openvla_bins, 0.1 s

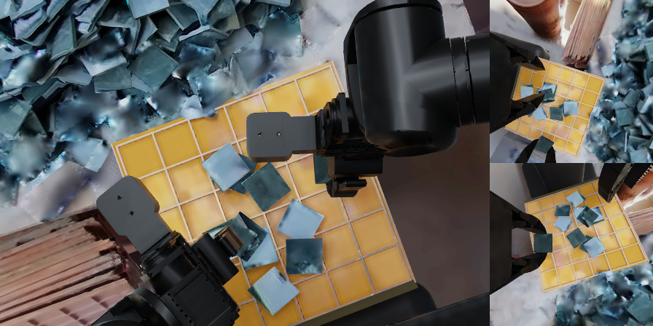R 116 0 965, -5 21 98, -6 -98 20, 46. L -53 118 929, 1 -1 100, 78 -63 -1, 59. Camera 1002, 0 -17 -99

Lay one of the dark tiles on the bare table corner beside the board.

135 117 128 127 134 150 111 128 128 128 128 128 128 155
